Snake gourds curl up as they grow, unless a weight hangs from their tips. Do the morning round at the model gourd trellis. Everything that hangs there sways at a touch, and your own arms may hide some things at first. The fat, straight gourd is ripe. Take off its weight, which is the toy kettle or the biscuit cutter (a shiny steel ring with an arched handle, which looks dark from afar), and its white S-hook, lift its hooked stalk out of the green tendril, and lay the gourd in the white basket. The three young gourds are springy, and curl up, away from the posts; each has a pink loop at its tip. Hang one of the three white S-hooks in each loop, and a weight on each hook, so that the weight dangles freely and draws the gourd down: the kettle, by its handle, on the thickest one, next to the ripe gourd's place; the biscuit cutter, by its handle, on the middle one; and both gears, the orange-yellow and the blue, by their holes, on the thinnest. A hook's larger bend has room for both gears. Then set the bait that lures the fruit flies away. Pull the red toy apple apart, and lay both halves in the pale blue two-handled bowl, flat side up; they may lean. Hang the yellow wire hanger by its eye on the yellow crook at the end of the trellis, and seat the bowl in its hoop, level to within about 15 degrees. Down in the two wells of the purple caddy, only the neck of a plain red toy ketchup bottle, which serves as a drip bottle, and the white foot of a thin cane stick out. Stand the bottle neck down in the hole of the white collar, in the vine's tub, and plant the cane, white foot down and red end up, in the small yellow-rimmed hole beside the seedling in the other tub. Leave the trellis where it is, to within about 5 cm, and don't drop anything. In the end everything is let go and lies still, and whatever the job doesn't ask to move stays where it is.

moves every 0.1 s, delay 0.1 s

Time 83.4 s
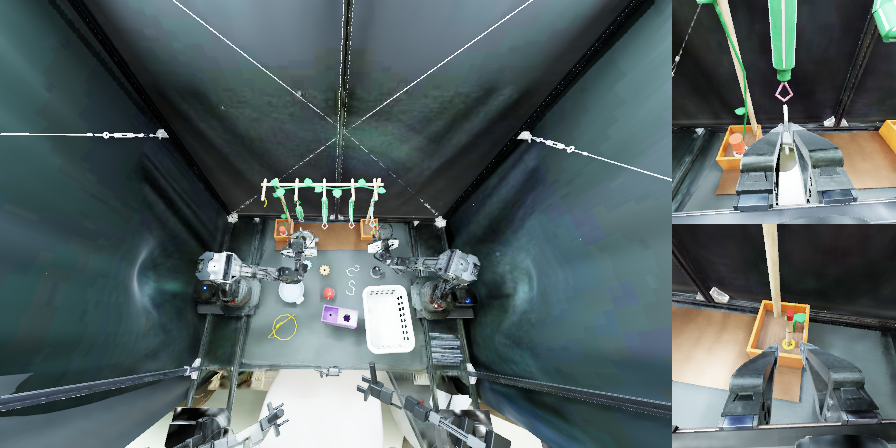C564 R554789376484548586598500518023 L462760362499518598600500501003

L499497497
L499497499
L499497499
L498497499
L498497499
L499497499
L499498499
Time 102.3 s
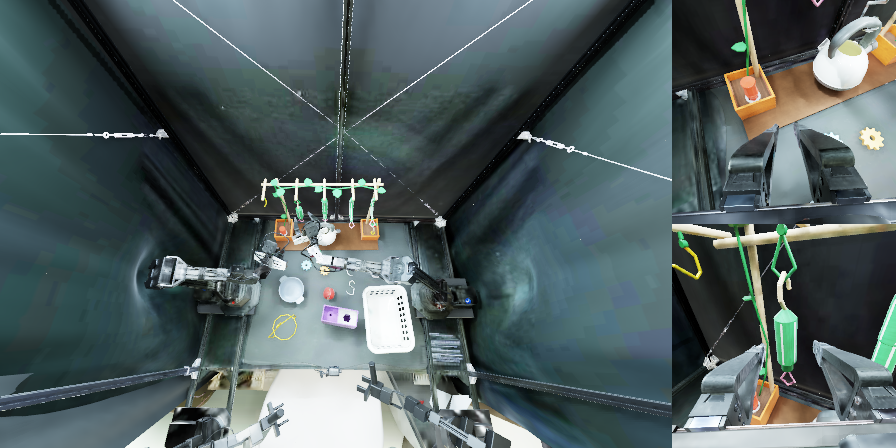C564 R463737375460499592592502540055 L440776349532556576593497463016

R496500509 L496507500499499503500
R497500510 L497507500499500503500
R497498510 L498507500
R497498511500501500500 L497507500
R498500510 L497507500
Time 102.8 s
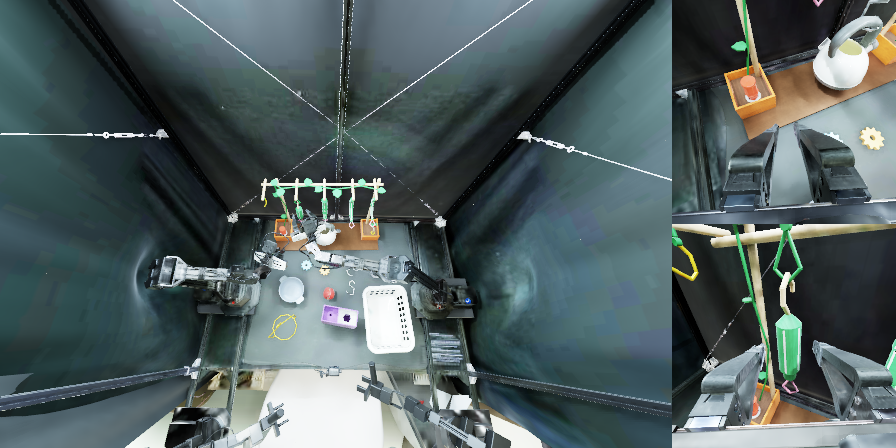C564 R461737379460499592592502540055 L440777349532556576593497464016

R498502505500500499500 L497507500
R497505500 L497507500
R498505498 L498506500
R499503499 L497507500
L497507500
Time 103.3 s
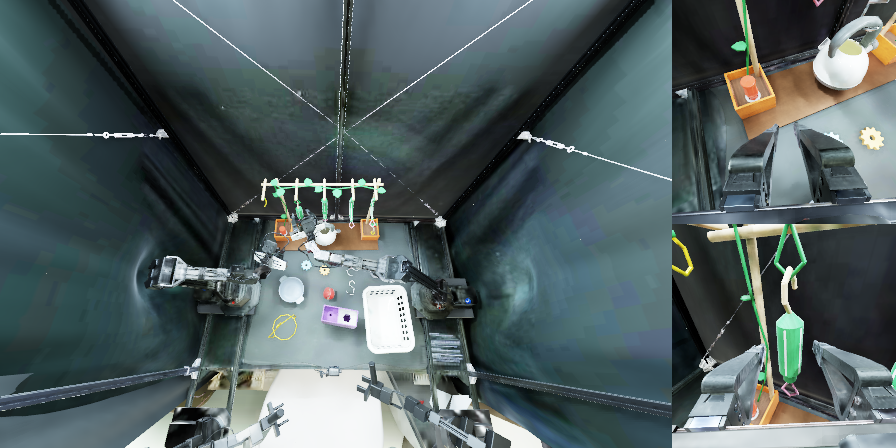C564 R460739380460499592592501540055 L440777349532556576593497464016

L497507500500500503500
L497506501
L497507500
L497507500499500503500
L497507500499500503500
L497507500
L497507500
L497507500
L497507500
L497507500
L497507500
L497506500
L497506500
L497507500
L497506500
L496506501
L497506500
L497507500
L498506500
L498506500
L498505500
L497506500
L497506500
R500500500499500499461 L498506500
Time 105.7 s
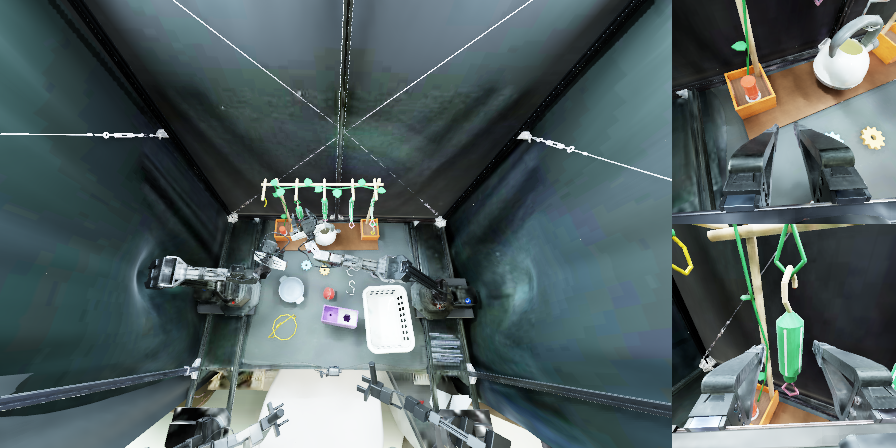C564 R460739380460499592592501540055 L439777349532556576593497463016

R500500500500500499461 L497506500
R500499500500500500475 L497505500
R499499500500500500490 L497506500
R500499500500500500490 L498506500
R500498500500500500490 L498506500
L497506500
L497505500
L498505500
L498506500
L498506500
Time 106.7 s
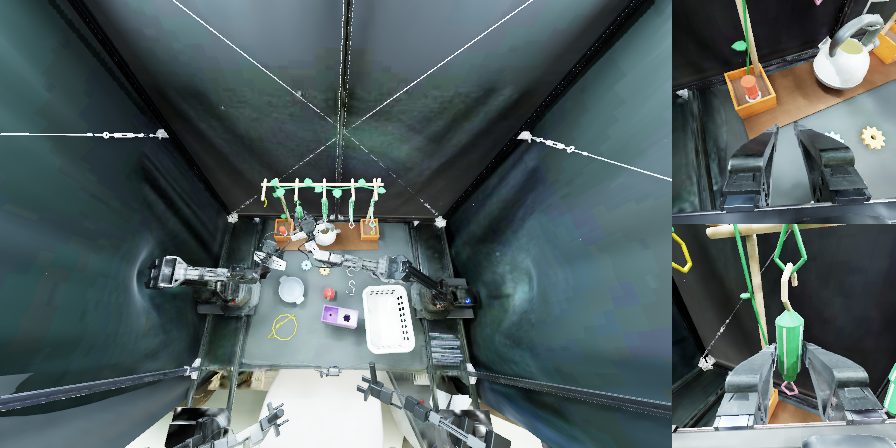C564 R460739380460500592592500540027 L439777349532556576593497463016

L498506500
L497505500
L497505500
L497506500
L498506500
L498506500
L498505500
L497505500
L497505500
L498506500
L498506500
L498505500
L498505500
L497505500
L498505500
L498506500
L498506500
L497505500
L497505500
L498505500
R499492498500499501490 L498506500
R499487497 L498506500
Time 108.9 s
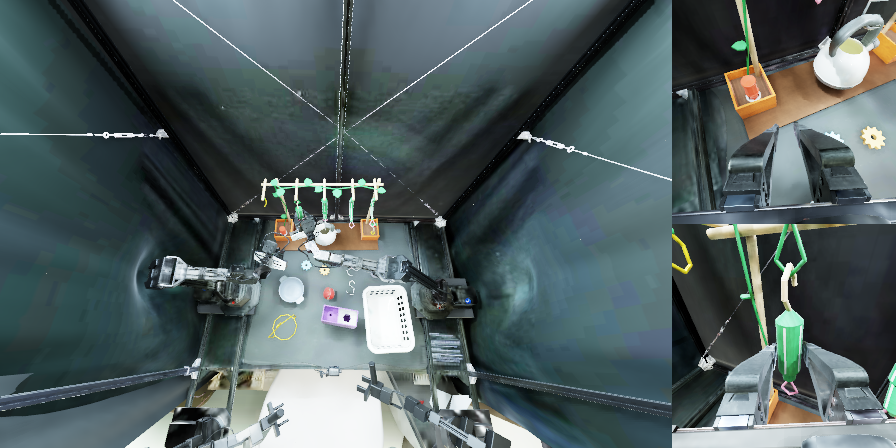C564 R460739380460500592592500540027 L439777349532556576593497463016

R500484496 L497506500
R501482496 L498505500
R502482494 L498505500
R502482493 L497506500
R503483493 L498505500
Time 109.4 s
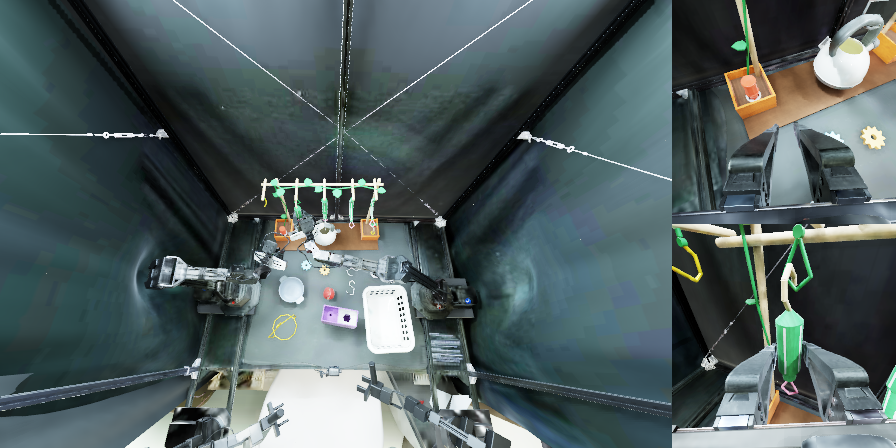C564 R459736378459500591591499541027 L439777349532556576593497463016

R504485491 L497506500
R504488489 L497506500
R503489487 L497506500
R503492482 L498505500
R504495480 L498506500
